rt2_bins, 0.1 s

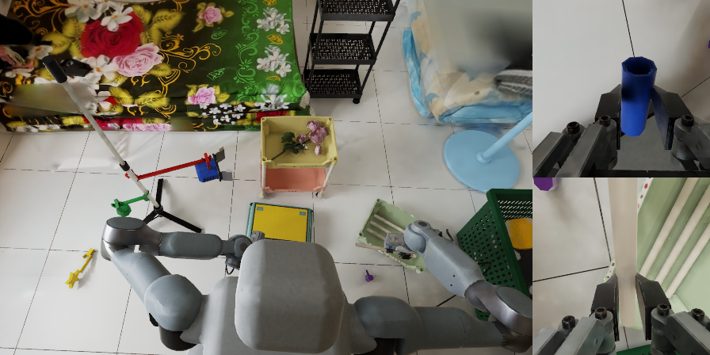R 333 -517 191, 9 -16 -98, 99 -7 10, 15. L 200 -43 226, -11 -55 -82, -20 -80 57, 24. Camera -48 40 1535, 45 1 -89, 6 -100 2

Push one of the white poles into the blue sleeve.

0 127 133 132 130 123 134 255 132 125 136 121 125 130 255
